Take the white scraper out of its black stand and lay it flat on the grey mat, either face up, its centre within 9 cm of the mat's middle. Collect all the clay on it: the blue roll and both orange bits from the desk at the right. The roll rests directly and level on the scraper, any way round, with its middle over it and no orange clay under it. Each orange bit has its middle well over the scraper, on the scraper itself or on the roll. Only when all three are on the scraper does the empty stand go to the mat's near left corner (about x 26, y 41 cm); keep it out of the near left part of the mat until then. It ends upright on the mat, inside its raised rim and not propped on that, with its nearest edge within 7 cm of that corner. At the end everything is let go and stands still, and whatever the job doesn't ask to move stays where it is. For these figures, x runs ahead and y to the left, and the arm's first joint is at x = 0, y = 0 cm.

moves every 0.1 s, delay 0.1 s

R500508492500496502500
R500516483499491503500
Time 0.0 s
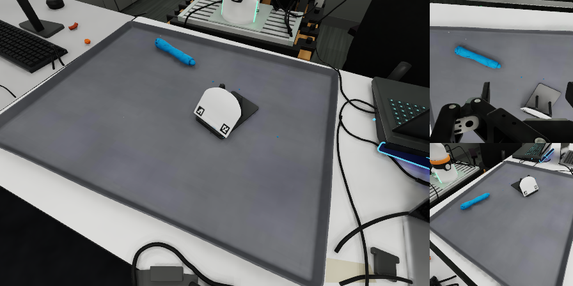C555 R511514416485599504591516461088e547459530

R500526473499486506500
R499533467499482507500
R499532469500482507500
R499533468500482508500
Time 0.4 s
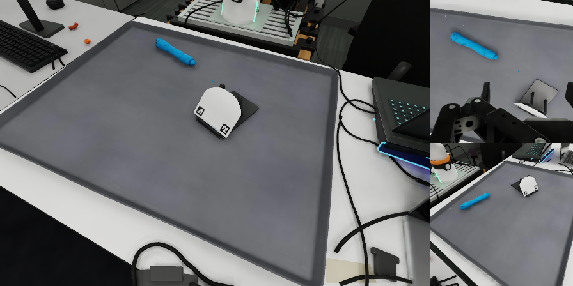C555 R511522408479598500594520473088e546456527

R498532467499481508500
R499529468499482507500
R499531468499481507500
R499531466499480508500
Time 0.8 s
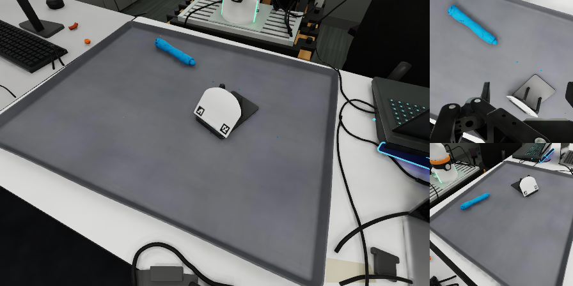C555 R511530400474596496596526487088e544453522

R499529468499482507500
R500531467500481507472
R500532466500481508472
R500530468500482507475
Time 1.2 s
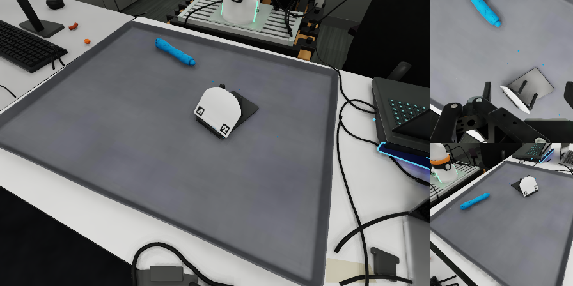C555 R511539391468594490595533503081e542450514

R501531467499481507484
R499532465499481507494
R498529467499482507500
R497531466500482507500
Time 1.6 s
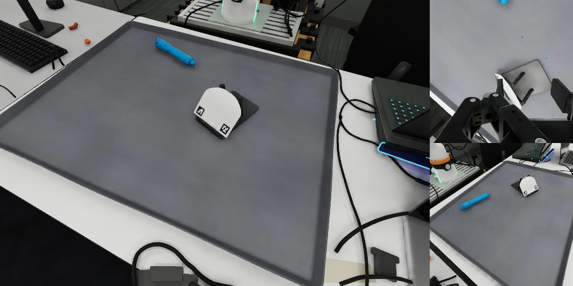C555 R511548381464592483590539519060e539447505

R497532464500481507500
R497529466500483507500
R498531464499482507500
R499531461499483506500
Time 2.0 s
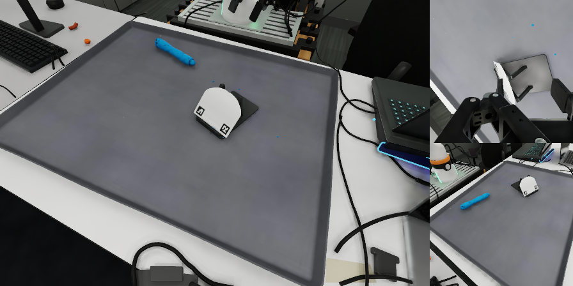C555 R510558372460588475580547537060e537445492

R500528462498485505500
R501526464498487504500
R501523466498488503500
R502519469498490503500
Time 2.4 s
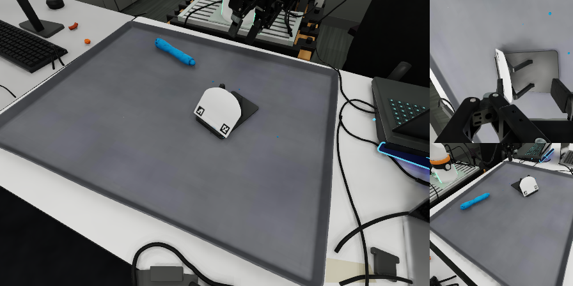C555 R510566365459586469571552548060e533444481

R502517471498491502500
R502514473498493501500
R502512476498493501500
R501508481498496500500
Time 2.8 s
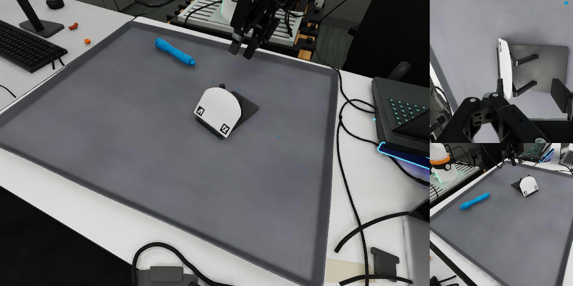C555 R510572358459584464563554555060e527445471

R501506483498496500500
R501505484498497500500
R501503486498497500500
R501503486498497500500
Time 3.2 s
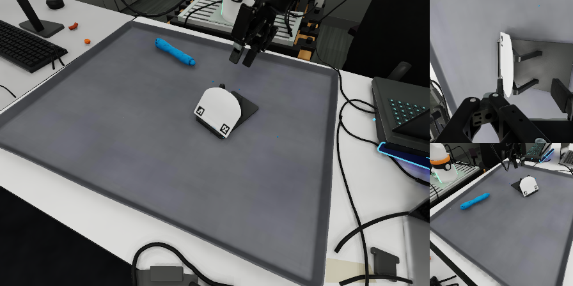C555 R510575356460584463560555558060e524446467

R500503486498497500500
R500502488497498500500
R499502488497498500500
R499503488
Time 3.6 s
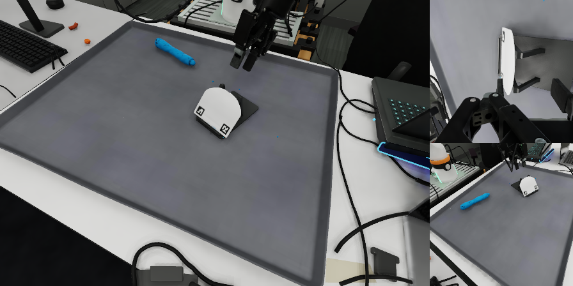C555 R511576354460583461558556560060e522447465

R499501490
R499500491
R498498492
R498497493
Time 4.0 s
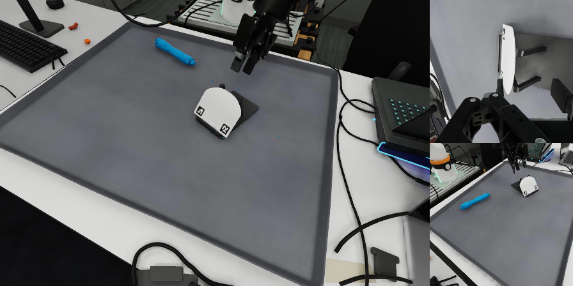C555 R511577353461583460557556560060e521448463

R498497494
R498497494
R498498495
R499499497
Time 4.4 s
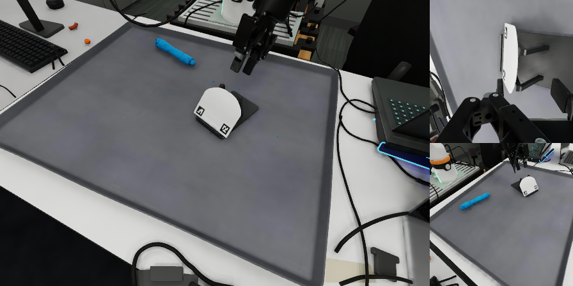C555 R510577352460582459557557559060e520448463

hold
hold
hold
hold
